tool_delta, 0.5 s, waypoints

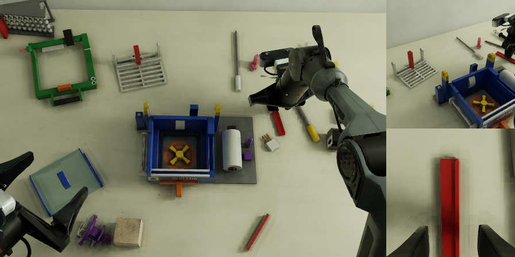R 230 815 437, -1 99 11, 98 -1 20, 38. L -187 574 177, 49 31 81, 86 1 -52, 99. Camera 849, 3 91 42, 100 -4 0

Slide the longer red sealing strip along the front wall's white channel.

R500498520500501500485 L500500500500500500501
